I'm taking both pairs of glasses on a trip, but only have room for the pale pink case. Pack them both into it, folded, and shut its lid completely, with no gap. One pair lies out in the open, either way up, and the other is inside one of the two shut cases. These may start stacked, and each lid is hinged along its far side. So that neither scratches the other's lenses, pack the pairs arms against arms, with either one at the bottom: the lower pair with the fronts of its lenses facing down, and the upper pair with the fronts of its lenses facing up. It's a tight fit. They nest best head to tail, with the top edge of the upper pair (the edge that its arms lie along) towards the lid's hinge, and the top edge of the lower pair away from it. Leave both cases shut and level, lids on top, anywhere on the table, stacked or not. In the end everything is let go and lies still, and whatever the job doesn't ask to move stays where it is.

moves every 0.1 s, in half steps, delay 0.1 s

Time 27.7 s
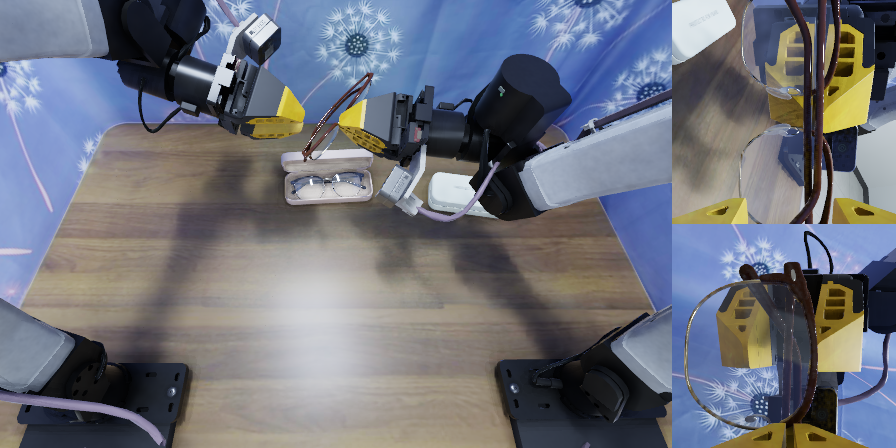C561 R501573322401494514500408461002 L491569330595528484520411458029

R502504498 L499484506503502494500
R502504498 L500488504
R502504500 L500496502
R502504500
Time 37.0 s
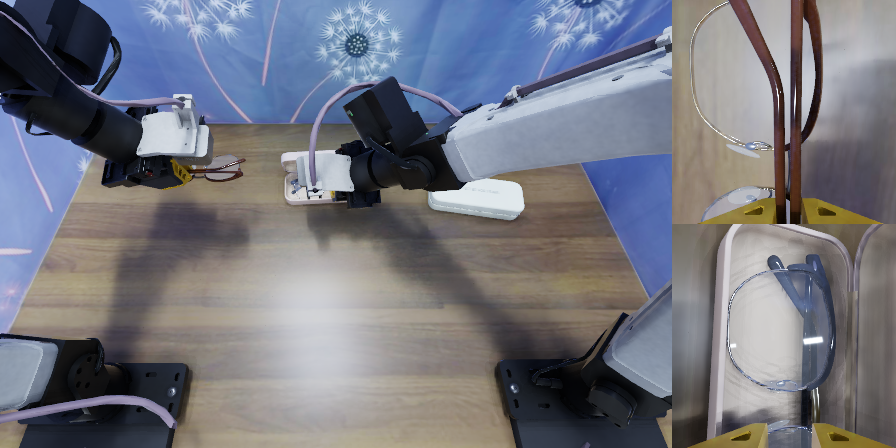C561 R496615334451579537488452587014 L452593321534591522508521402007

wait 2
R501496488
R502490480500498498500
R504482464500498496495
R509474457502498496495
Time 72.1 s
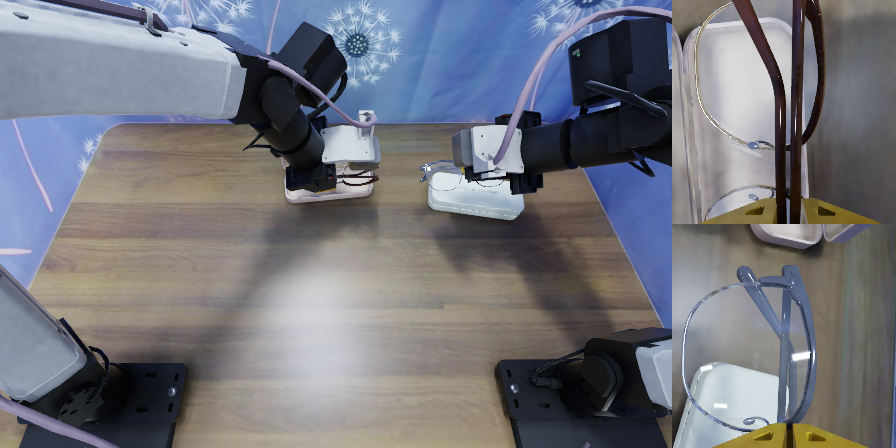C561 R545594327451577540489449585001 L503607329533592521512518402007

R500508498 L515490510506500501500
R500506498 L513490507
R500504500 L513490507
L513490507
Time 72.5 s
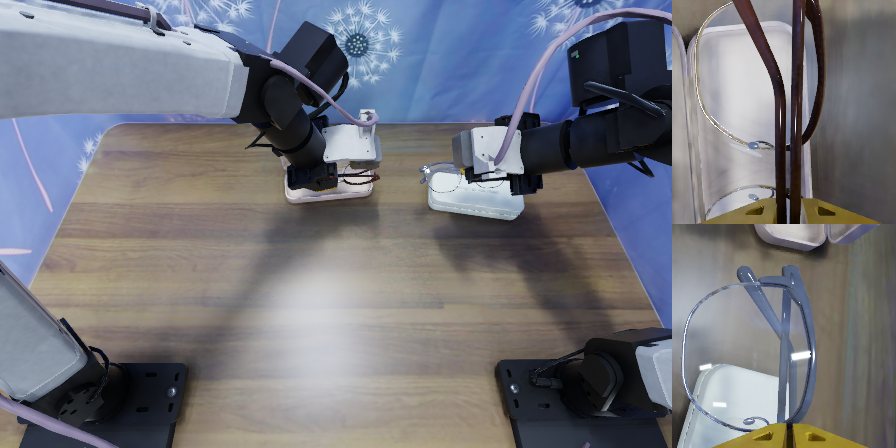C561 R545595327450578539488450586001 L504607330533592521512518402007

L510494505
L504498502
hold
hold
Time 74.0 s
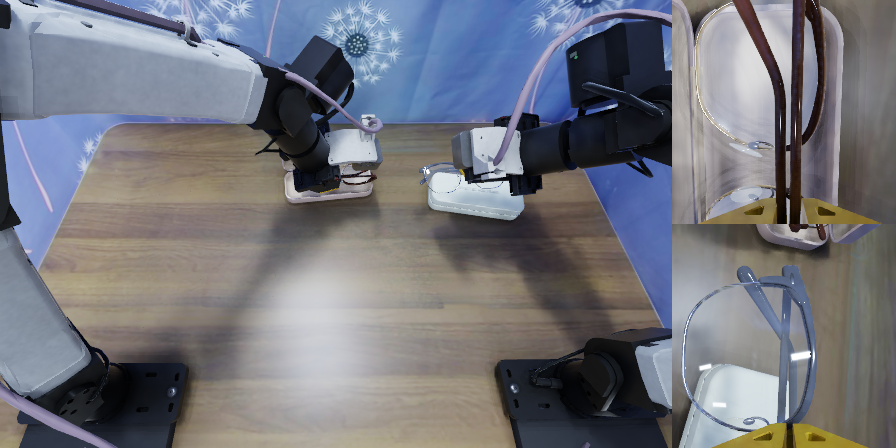C561 R545595327450578538488450586001 L504614334528593523518518403007

L474542497493494505500
L474528497496494504500
L476520499496494504514
L476518501496494504510
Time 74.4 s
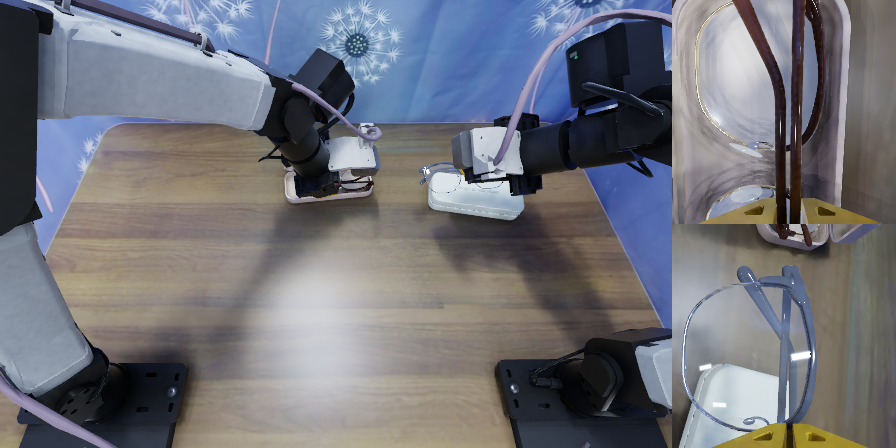C561 R545595327450578538488450586001 L503617334526594521519517403009

L476518501496496504505
L476518501498496502500
L478506502
L478496500500496500500
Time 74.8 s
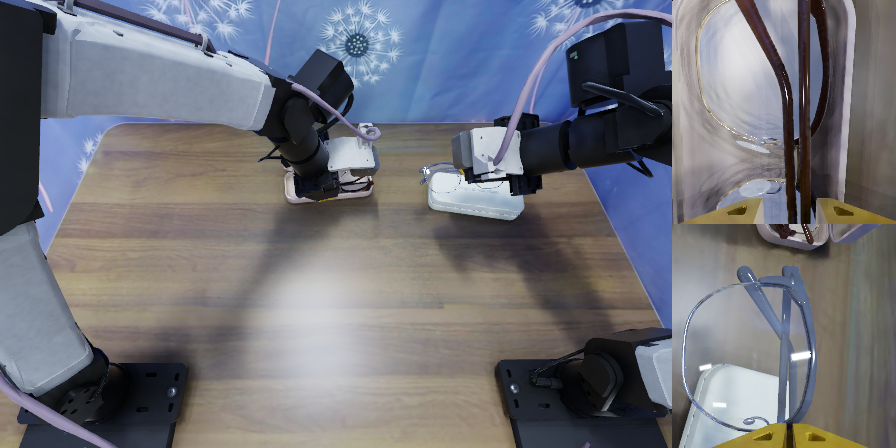C561 R545595327450578538488450586001 L503618334526594521520517403017

L481474492502498498500
L485454486504500496500
R490502499 L482428478507500495500
R482504500500498498500 L481408472511502493500
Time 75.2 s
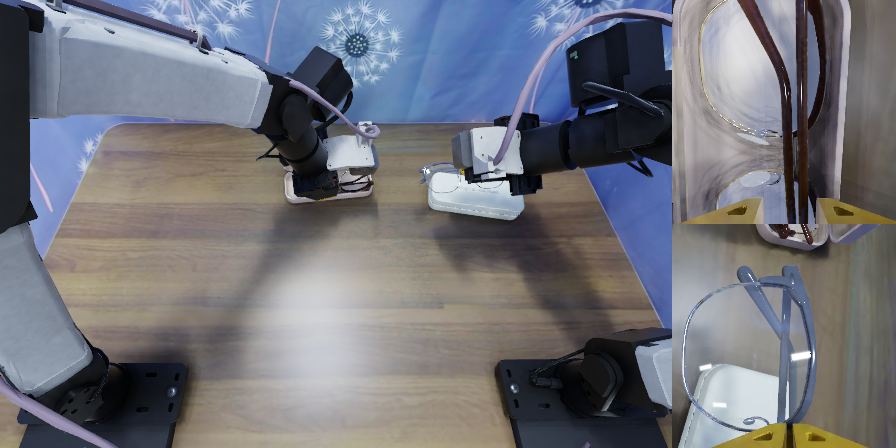C561 R545595327450578538488450586001 L502615333526594522520517403017

R482504502 L481420472509502493500
R472508503 L459440466507502495500
R463508506 L438458455
R455510505 L423462450
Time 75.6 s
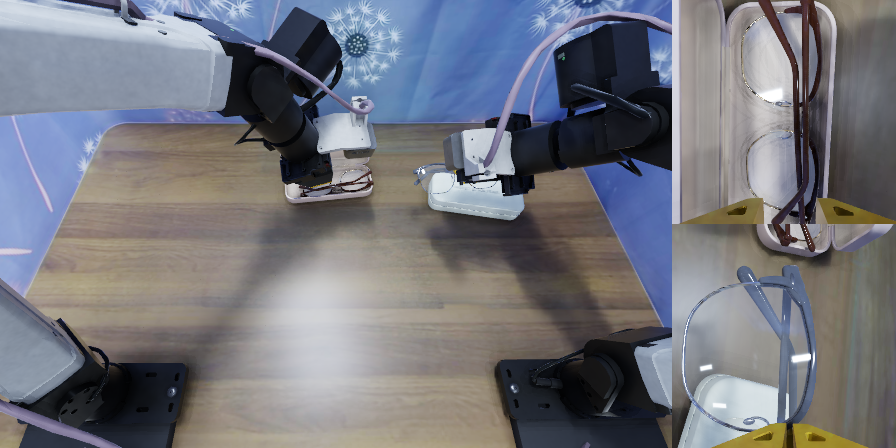C561 R542596327451578538486450585001 L500603330529592526520521404017

R447514507 L420456453
R439516510498504502500 L418456455
R434518511 L421462451
R430520511496504502500 L423464450
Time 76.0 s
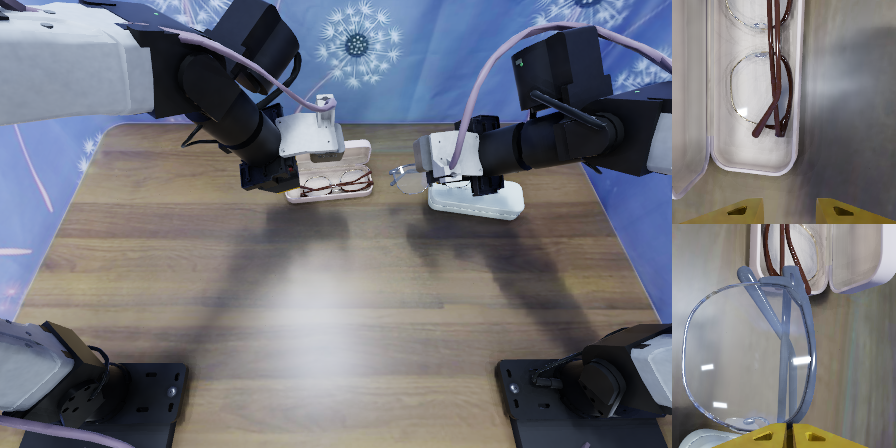C561 R533598329450578538485449585001 L488595323528592527521521405017

R424520512496506500500 L423466448
R428518513498506500500 L431470453
R426518512498506500500 L444478460
R426518514498508500500 L456486463
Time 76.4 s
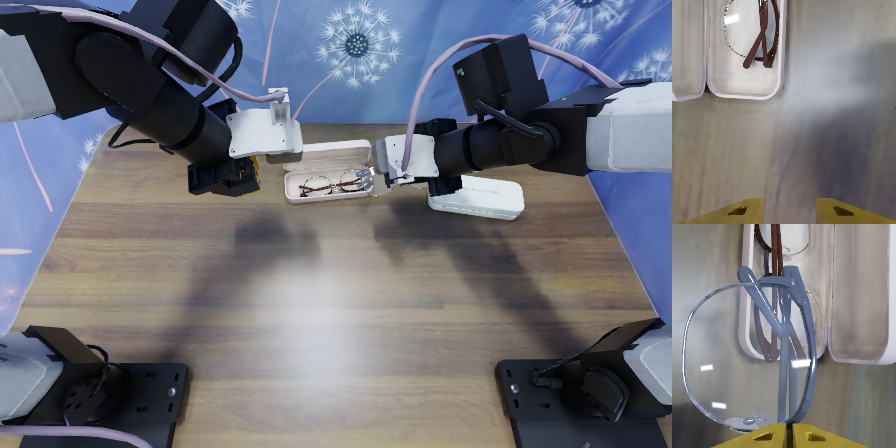C561 R520602331449578536483450585001 L477588317528592527521522405017

R428518513498508502500 L461494466
R434516511498508502500 L475500473
R445514510498506500500 L484504480
R453510509 L490510483
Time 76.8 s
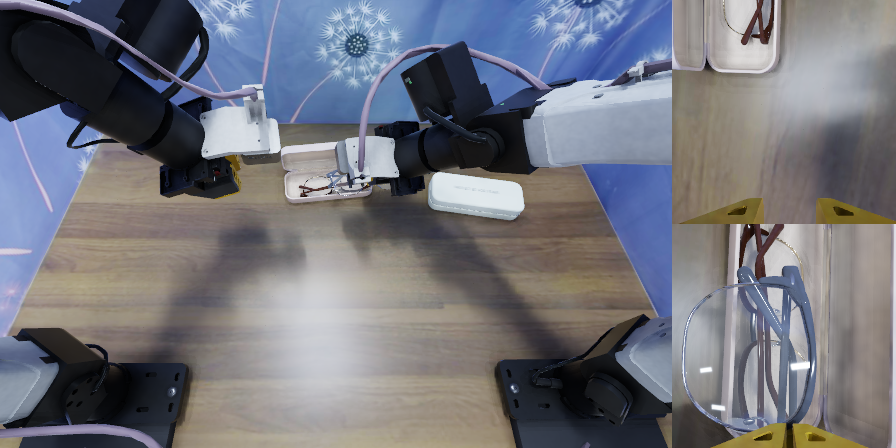C561 R509605332450579536484451585001 L473585315529592528520523405017

R459508508 L488510483
R467506507 L488510483
R471506505 L488510485
R476506503 L493506489
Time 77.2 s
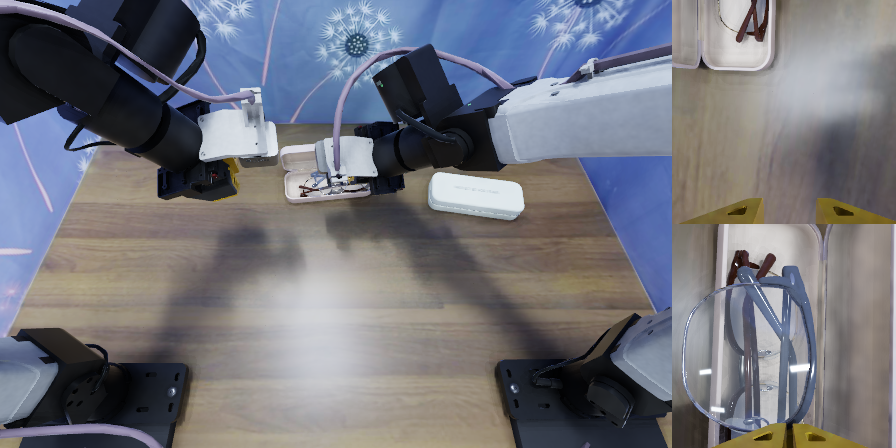C561 R503606334450579536484451586001 L472586314529592527520522404017

R476504501 L497502494
R476504501 L498502496
R476504501
R478504502
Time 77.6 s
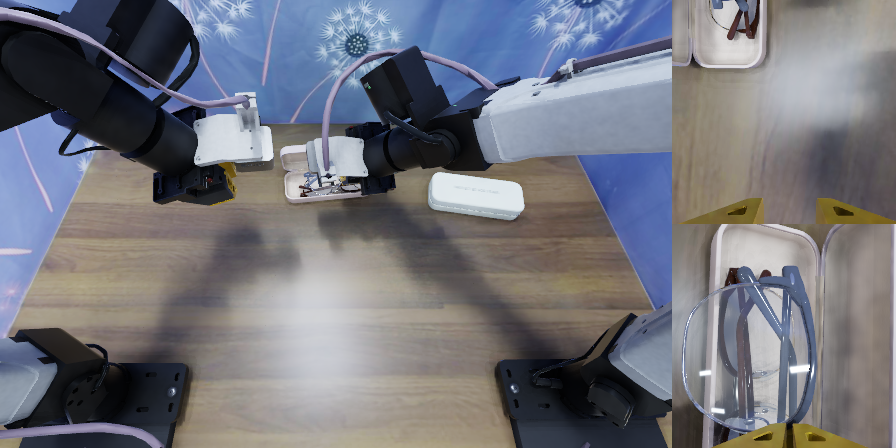C561 R500607334451579536484451586001 L471586312530592526519521404017

R484504500
R490502499
R492500499
R492500499
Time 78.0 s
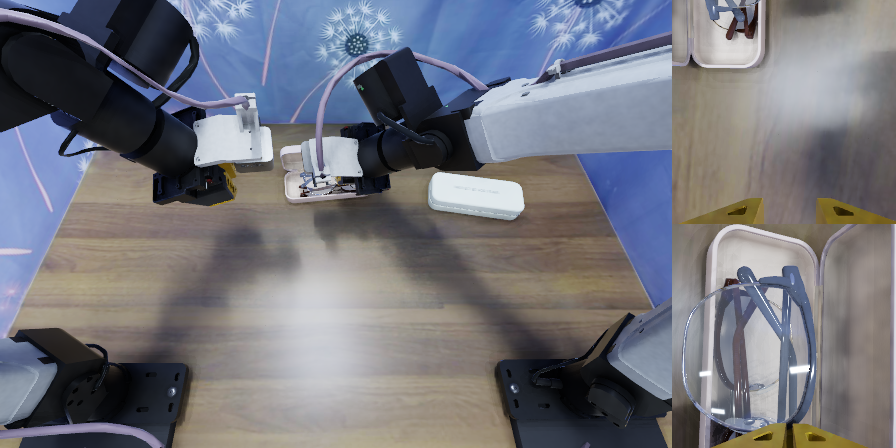C561 R498608335451579536484451586001 L471586312530592526519521404017

R492500499
R492500499
R494502497
hold
hold
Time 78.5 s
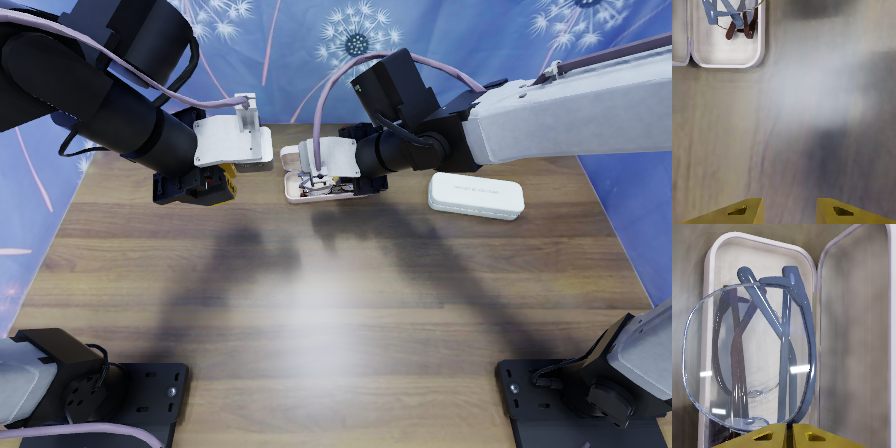C561 R497608335451579537485450586001 L471586312530592526519521404017

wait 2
R512498499
R526496501
R551490497500502500500
R570486487
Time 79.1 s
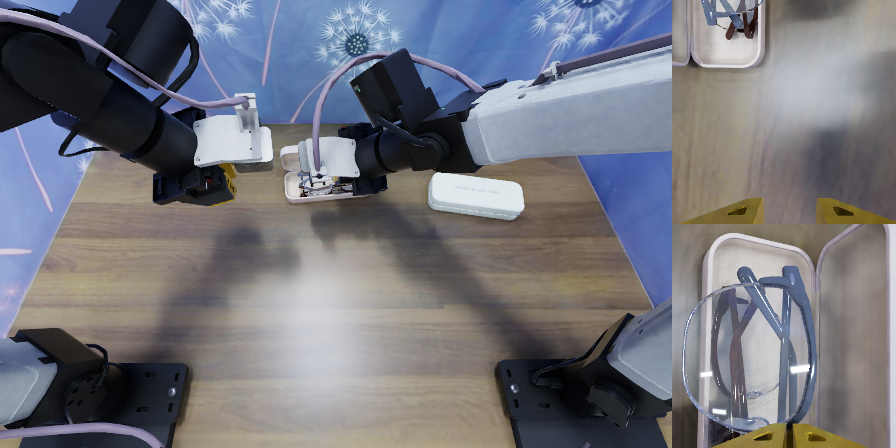C561 R498608335451579537486450586001 L471587312530592526519521404017

R592478483 L508504503
R595472480 L517506506
R583476478500494502500 L521510508
R579480476500492502500 L534518518
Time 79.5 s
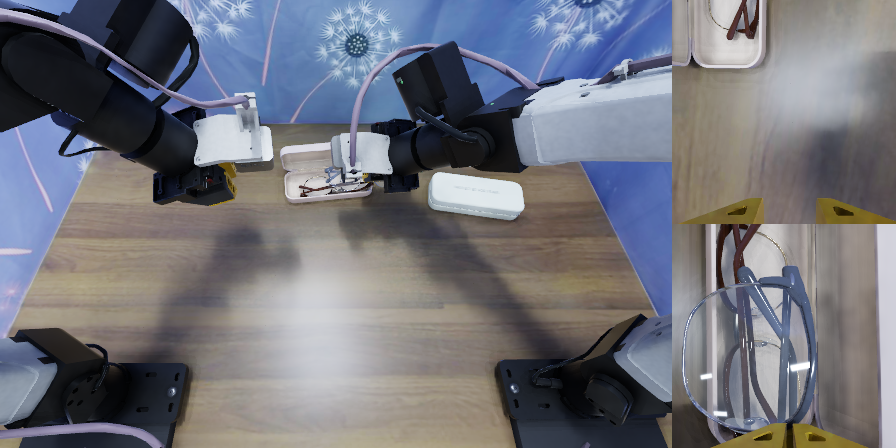C561 R511604334453579539489450586001 L472586313531592526520521404017

R583482472500492502500 L548528525498500504500
R579484472500492502500 L550528525
R575482472500492502500 L559526534
R574484469500490502500 L572520546504500502500
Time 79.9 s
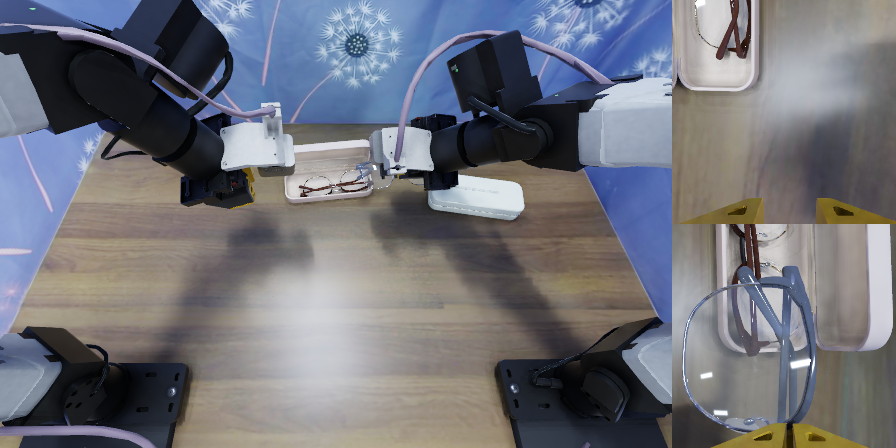C561 R523601333453579540490450586001 L477592315529593523518518403017

R576486470500490502500 L579520550
R573484471502490504500 L579524550
R570486469502490504500 L579526550504498502500
R568486467502490504500 L583526551
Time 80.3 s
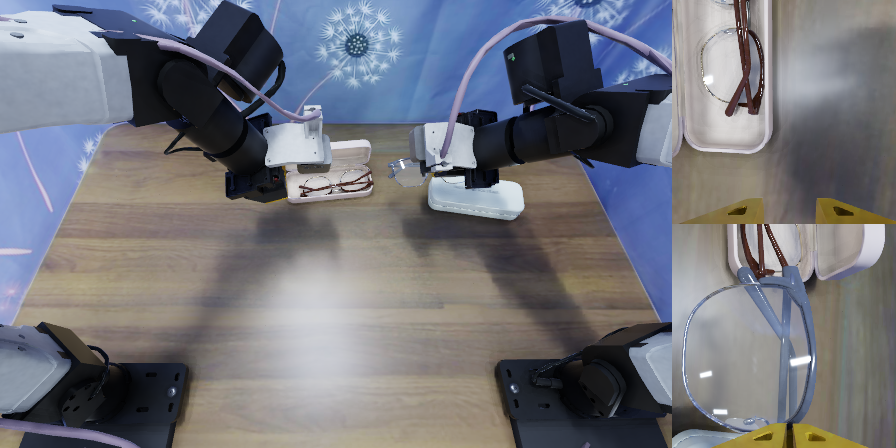C561 R536598332453579540490451586001 L487598321529593522517518403017

R543492470500490504500 L562516539
R531494475502488504500 L559516536
R525498474500490504500 L556514538504498500500
R527496477500492504500 L562520539
